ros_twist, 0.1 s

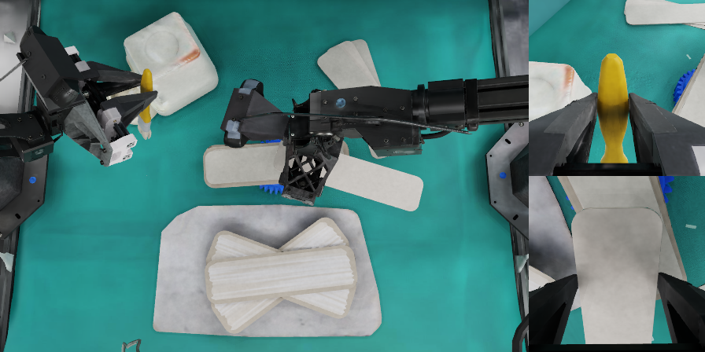R 13 -64 117, 0 -1 -100, 96 -29 0, 55. L 85 164 225, 50 -73 -47, -82 -57 2, 20. Camera -153 3 811, 20 0 -98, 1 -100 0

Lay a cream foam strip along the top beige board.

right_twist: {linear: {x: -0.077, y: 0.039, z: -0.003}, angular: {x: 0.00, y: 0.00, z: 0.16}}
right_gripper: {position: 0.051}
left_twist: {linear: {x: 0.070, y: 0.052, z: -0.004}, angular: {x: -0.01, y: -0.03, z: 0.19}}
left_gripper: {position: 0.017}
